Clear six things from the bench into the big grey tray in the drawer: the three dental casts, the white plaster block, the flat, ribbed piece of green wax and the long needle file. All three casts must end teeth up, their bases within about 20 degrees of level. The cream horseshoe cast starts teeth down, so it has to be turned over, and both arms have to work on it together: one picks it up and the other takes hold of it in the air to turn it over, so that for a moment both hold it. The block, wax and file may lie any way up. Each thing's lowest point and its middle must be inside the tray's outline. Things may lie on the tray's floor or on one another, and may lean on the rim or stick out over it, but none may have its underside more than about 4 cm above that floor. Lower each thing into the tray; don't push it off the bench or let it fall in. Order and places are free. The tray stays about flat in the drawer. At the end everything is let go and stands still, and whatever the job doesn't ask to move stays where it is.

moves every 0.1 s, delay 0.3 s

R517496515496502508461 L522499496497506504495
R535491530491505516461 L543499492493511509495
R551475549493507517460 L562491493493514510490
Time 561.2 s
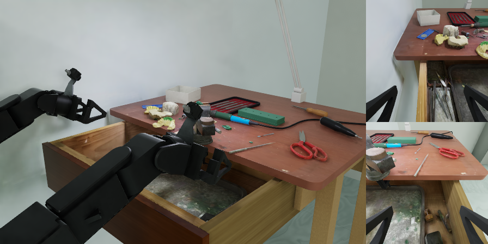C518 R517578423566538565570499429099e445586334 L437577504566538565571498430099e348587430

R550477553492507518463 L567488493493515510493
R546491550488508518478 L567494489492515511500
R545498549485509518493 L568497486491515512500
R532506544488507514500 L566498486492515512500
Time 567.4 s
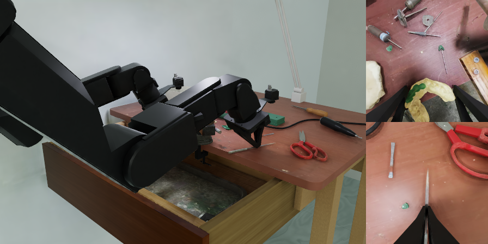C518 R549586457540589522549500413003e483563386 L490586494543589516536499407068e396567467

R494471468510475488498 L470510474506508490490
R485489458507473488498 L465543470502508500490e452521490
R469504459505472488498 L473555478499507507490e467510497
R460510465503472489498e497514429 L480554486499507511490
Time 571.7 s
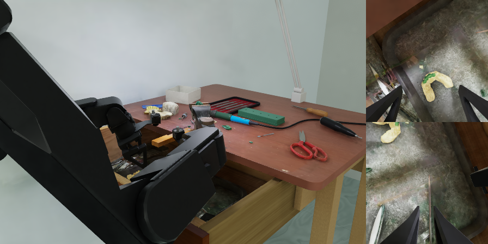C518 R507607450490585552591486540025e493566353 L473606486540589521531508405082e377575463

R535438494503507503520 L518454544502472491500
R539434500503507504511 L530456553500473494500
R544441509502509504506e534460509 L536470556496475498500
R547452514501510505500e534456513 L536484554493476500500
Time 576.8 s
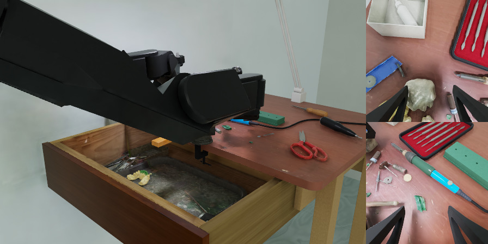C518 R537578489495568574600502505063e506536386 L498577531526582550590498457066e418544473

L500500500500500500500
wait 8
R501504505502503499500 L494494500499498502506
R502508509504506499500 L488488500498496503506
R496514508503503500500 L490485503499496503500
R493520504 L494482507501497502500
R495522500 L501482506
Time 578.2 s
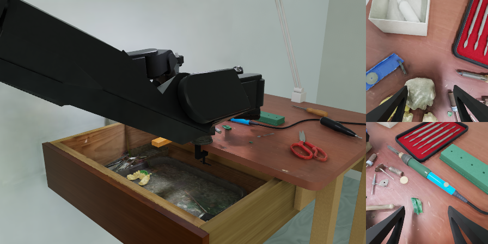C518 R539577491499566576600500501063e506536386 L496577530523585548591499459069e418544473

R498519499 L504482506503500498500
R499513500 L505482506503500498500
R499510500 L505482506504500498500e499490509
R500503501 L505483506504500498500e499490509
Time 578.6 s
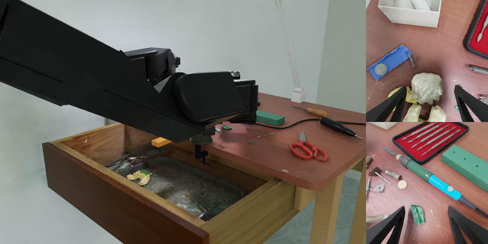C518 R537582494501564577600500499063e504536389 L492578530517588545593502462071e418544474

L503482509505501499500
L504486504501500497500
L503493501
L502496500
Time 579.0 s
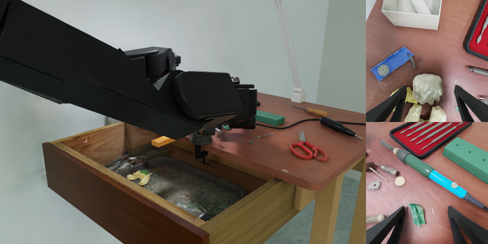C518 R537585494500564576600500499063e504535391 L493576531516587547593504462071e418542475

L501498500
L500497501
L501498500
hold
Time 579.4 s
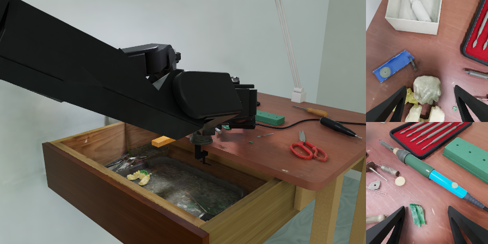C518 R537585494500564576600500499063e504535391 L493574532517586548593502463071e418541476

hold
hold
hold
R500503500
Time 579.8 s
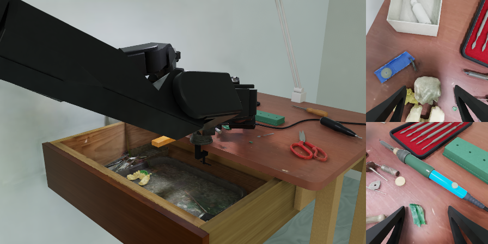C518 R537585494500564576600500499063e504535391 L493573532517586548593502463071e418541476

R500504500
R500504499499500500460
R499504499499500501460
R499504499499500501460
R499504499499500501472
R498504499499500500484
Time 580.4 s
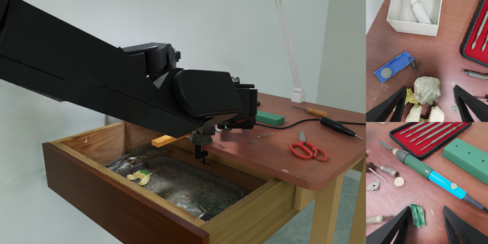C518 R537585494500564577600500499039e504534391 L493573532517586548593502463071e418541476

R498503500500500500484
R498502500500499500484
R500488501 L498506500501502499500
R504474502 L496511500501504498500
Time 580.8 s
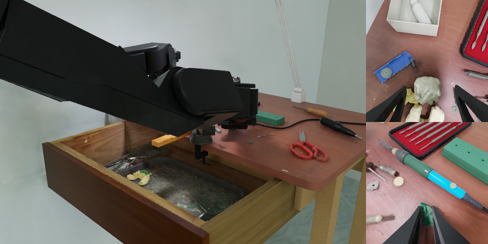C518 R538585494500564577600500499017e504534391 L493573532517586548593502463071e417541476

R505459488502498500490 L494515501501503499500
R507448472504496498490 L491525501
R506446453505495496490 L494525499
R501452440503494496490 L496523499
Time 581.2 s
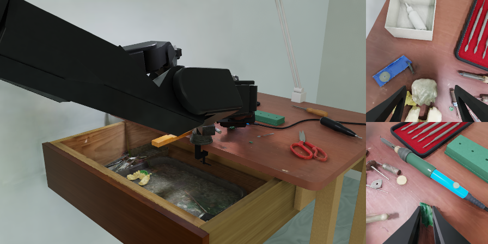C518 R535583494498568573600502502017e504535389 L495572532522584550591500459071e417542476

R483457443503491495490 L496522497e496502502
R471459448504490495490 L497521496497500501500e497501502
R461469452504489495490 L495514502
R458481451502490495490 L493514504
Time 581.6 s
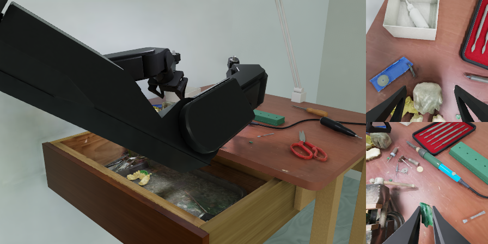C518 R532569476490569571599502511017e507544372 L494576533523584550591499459071e416543476

R454499457501489496490 L494514503
R452510463502487496490 L494514502
R455528475501486498490 L495512500
R461541483501487498490 L496509499
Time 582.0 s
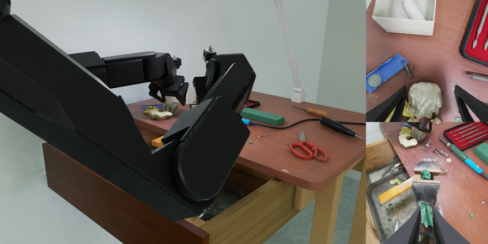C518 R514562459481569569596500527017e504553356 L495580533523584550591500458071e416543476

R469553491499488499490 L496508499
R472558496499488501490 L496508499
R476562500498488502490 L497506500
R475563499498487504490 L497505500
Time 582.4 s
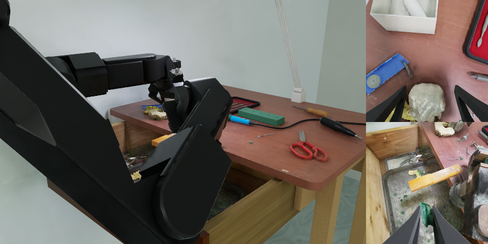C518 R496575451469569566589496546017e499560347 L494581533522584550591500458071e416543476

R482563496498489503490 L498504500
R486561494497491503490 L498503499e497497505
R492548494497495503490 L498504499e497497505
R496537496498499503490 L498498505504501502500
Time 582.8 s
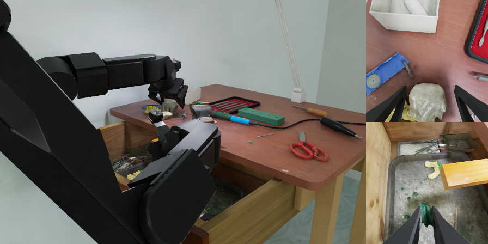C518 R484599451457568559577495563017e493565350 L494582533522584549591500459071e416543477

R501523498
R502517499 L501499499
R503508501 L501499498
R503502501 L501498500
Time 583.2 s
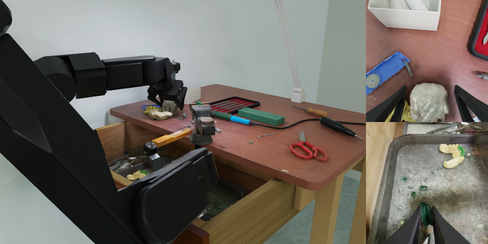C518 R480618449450568554573498569017e491567354 L493583533522584549591501458071e415542477

R504497502
R505496502
R505496502
R504496502
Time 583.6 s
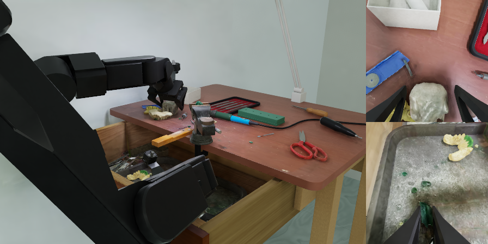C518 R479622448450568553573500569017e491567354 L493583533522585549591501459071e415542477

R504496502
R504497501
R503498501
R502499500
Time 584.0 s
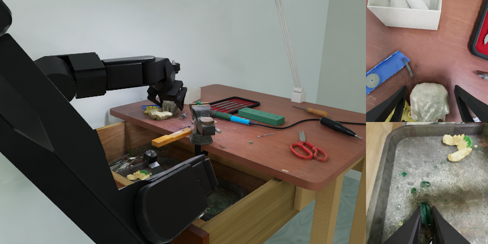C518 R480622448450568553573500569017e491567354 L493583533521585549591501459071e415542478

R502500499
hold
hold
hold
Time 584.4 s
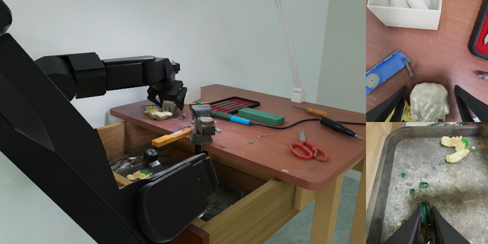C518 R480621449450568554573499569017e491567355 L493583533521585549591501459071e415542478

R501500499500500499518 L500500500500500500460
R500500500500500499518 L500500499500500500460
R499500500500500500515 L500500500500500500460
R500500499 L501499500500500500460
L501499500500500500460
L500501499500500500460
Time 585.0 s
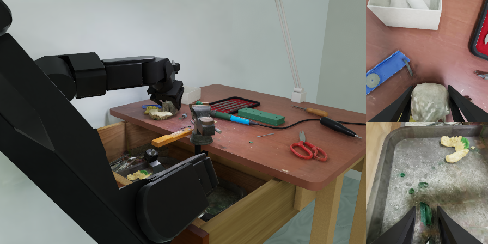C518 R480621449450568554573499568032e491567355 L493583533521585549591501459051e415542478

hold
R502489496 L502489501
R505477493 L505477504
R516460487501500499500 L499465493502507493490
R526454478498501497500 L494452483504513486490
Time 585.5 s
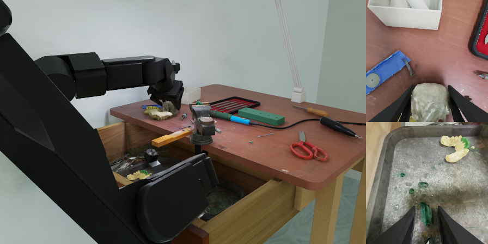C518 R480621449450569553573500569033e492567354 L493583533521585548591501459051e414543478

R537451471497501494500 L482465464506515481490
R539449468496500493500e535462470 L474492443504515482490
R538454472496500492500e537456473 L474510431503514485490
R533462473495498491500 L476513432503512488490
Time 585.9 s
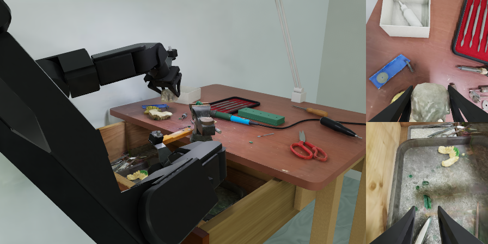C518 R485606443450570551573502569033e495564349 L492570530534581547586492450051e406548479

R514480486497499497500 L479516440503509493490
R504496495499499497500 L480524444502508497490
R498501499 L483536447501507503490
R498501499 L484544450500506508490
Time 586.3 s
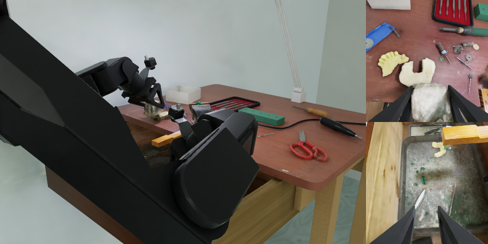C518 R499589433456576547573501568033e506551339 L482576506554573542575481436051e387568471

R498500499 L489547452497507510490
R498501499 L493549451494508511490
R498501499 L498551455492508513490
L502554457491508513490
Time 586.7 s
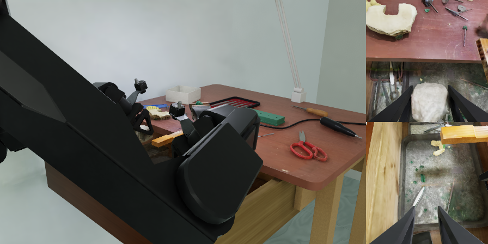C518 R499588433457577547573500568033e507549339 L475591486554575538570486429051e378576461

L505545470493505509490e510507480
L504539481495502506490
L503530488496500503490
L501522494497499501490
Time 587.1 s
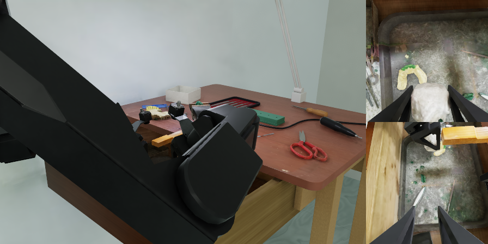C518 R499588433457577547573499568033e507549339 L474608472544586527563491423051e377579456

Re503495499 L501513494
Re503495499 L501508492
R503499498 L503503491
R504496501 L503501491
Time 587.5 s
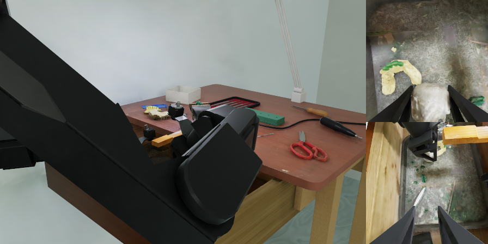C518 R498588433456577547573500568033e507549339 L474618470542588524563492422051e378580453

R503496502 L503501492
R502497501 L502501494
R501499501 L501501497
R501500500
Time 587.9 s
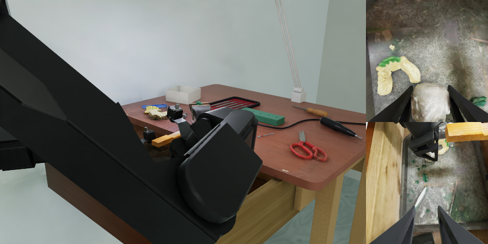C518 R498589432456577546573500569033e507549338 L474619469541588524563491423051e379580453

hold
hold
hold
hold
